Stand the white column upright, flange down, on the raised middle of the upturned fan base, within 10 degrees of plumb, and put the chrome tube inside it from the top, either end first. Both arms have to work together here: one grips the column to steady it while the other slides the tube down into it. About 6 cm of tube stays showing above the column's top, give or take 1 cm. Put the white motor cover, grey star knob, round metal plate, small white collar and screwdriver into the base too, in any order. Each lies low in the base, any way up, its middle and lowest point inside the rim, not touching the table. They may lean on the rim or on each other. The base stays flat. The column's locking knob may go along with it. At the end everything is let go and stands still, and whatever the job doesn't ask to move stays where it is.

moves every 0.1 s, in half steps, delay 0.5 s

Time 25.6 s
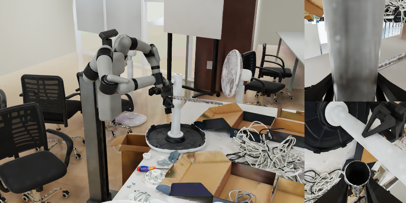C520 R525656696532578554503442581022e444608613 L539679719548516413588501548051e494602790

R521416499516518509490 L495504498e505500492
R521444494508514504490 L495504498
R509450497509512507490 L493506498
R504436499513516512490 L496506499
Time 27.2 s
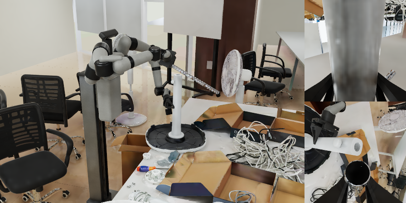C520 R524604700529562572549425545022e438586613 L539679718547514413588500547051e495603789

R477428502514516510490
R475428503515516512490
R477426502516518514490
R477428502515516512490
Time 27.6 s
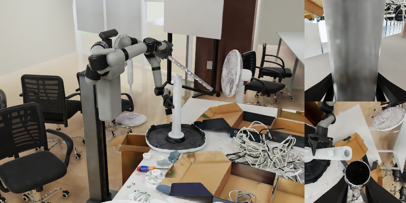C520 R519589701531557576562427529022e430578613 L539679718547514413588500547051e495603788

R475428503514514510490
R475430503515516512490
R475430503515516512490e457462522
R473430508515516512490e458462526
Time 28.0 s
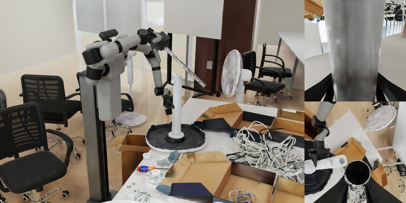C520 R514576702533551579572432514022e424572615 L539679718547514413588500547051e495603788

R474428510515518512490
R476436511515516512490
R475448530513514508490
R476462545512514509490
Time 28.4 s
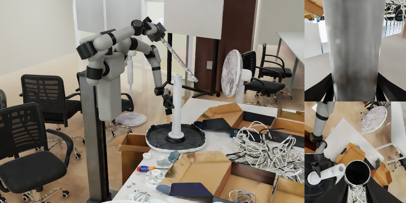C520 R508562704536546581579438500022e417566618 L539679718547514413588500547051e495603788

R481480537506508504490
R483492540503502503490
R488498538503504503490
R486500539503502503490
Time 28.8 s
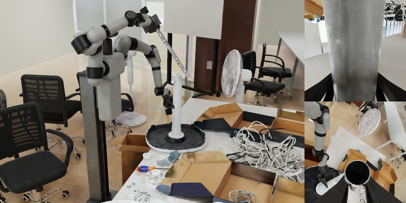C520 R504552708541541581583446485022e413560622 L539679718547514413588500547051e495603788

R486502533501502504490
R492502524e497488514
R492502520501502502490e494488513
R493496515
